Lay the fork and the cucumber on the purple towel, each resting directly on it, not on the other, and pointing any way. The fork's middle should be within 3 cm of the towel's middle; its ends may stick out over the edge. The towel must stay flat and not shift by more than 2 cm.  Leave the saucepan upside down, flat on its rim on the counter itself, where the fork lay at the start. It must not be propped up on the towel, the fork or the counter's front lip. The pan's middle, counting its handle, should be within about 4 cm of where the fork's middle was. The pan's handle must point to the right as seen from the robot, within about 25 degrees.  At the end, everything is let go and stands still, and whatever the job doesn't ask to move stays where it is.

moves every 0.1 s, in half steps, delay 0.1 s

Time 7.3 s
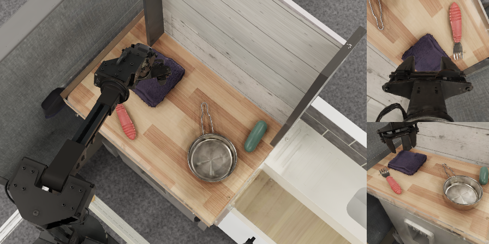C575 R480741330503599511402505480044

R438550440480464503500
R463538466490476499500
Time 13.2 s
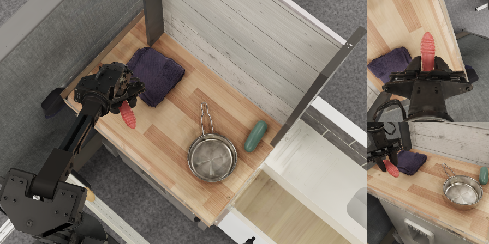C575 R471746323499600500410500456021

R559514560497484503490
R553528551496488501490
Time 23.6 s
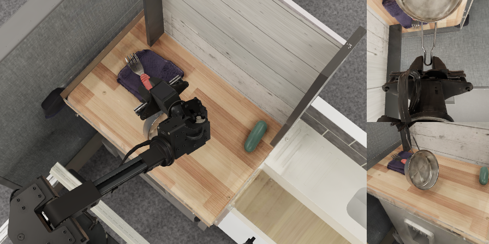C575 R481719323443554562425496434014

R446482494551472554490
R450498501546474558490
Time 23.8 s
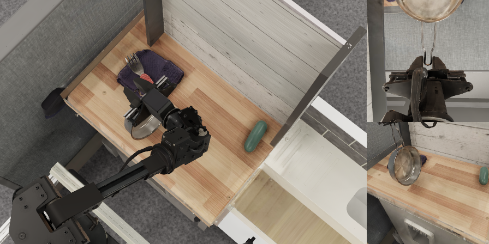C575 R475715322429530564433499426014

R457518511542476560490
R460528517539478560490
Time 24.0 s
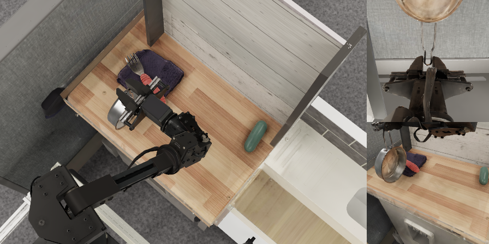C575 R471715322420498560440500420014

R472538514525482543490
R483544508511486526490
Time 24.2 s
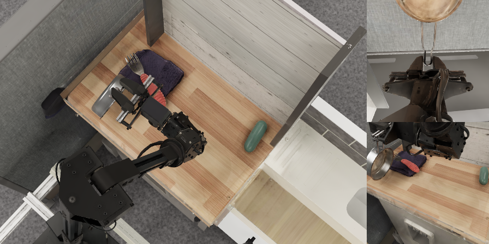C575 R468719324419480555444499417014

R507540493497492500490
R526542483485494482490
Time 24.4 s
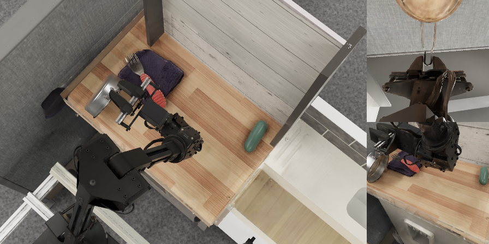C575 R468721323419474552446500416014

R540550475476498464490
R551562472469502455490
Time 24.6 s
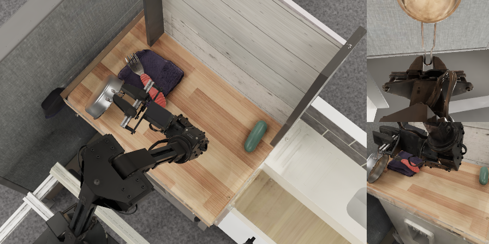C575 R471723321416482551448501415014

R553570471466504452490
R550570473468502450490
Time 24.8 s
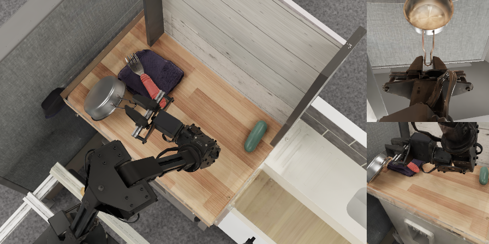C575 R476732317415506552448500415014

R544572476469502452490
R536572479471502456490
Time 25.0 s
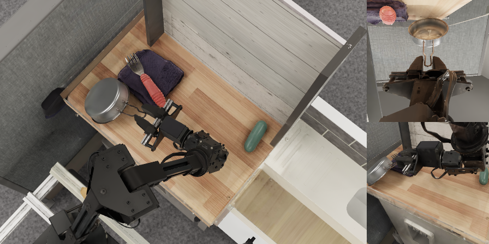C575 R479738316417521551448500415014

R527568482476500462490
R520562486480500469490
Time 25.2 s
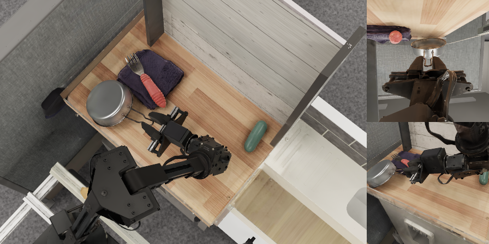C575 R482745314421537549447500415014

R513554490486500480490
R509544492490500490490
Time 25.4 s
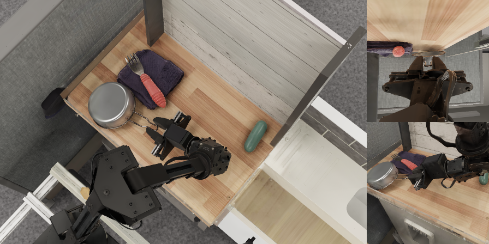C575 R484751313426547547446499416014

R506532494496498496490
R504522496
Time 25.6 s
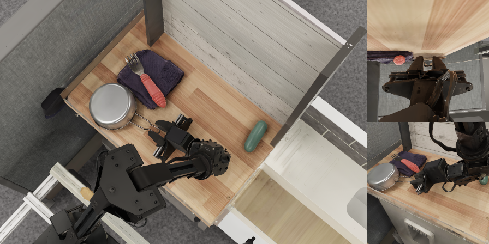C575 R484754312427550546446498416014

R503512497
R503506500
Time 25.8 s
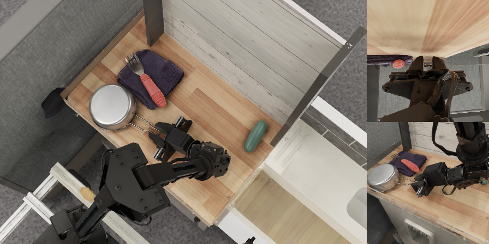C575 R484756312426550546446498416014

R503504500
R503504500
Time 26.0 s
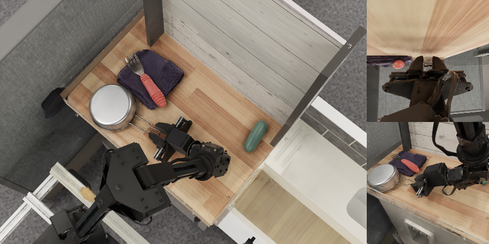C575 R484756312426550546446498416014

R503504500
R503504500
R503504500
R503504500
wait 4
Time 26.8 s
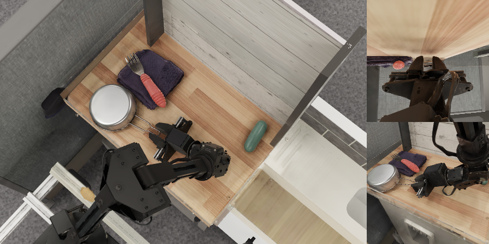C575 R484756312427550546446498416014

hold
hold
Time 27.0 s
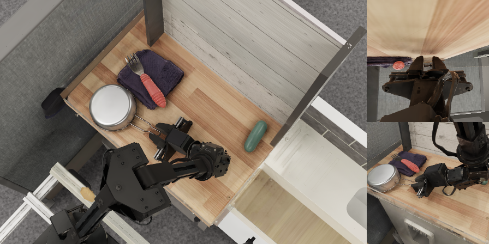C575 R485756312427551545446498416014

R500500497
R500498494
R501496493
R503496494
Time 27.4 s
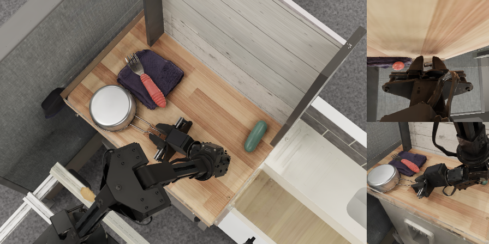C575 R485757311427551545447498415014

R501496496
R501494496
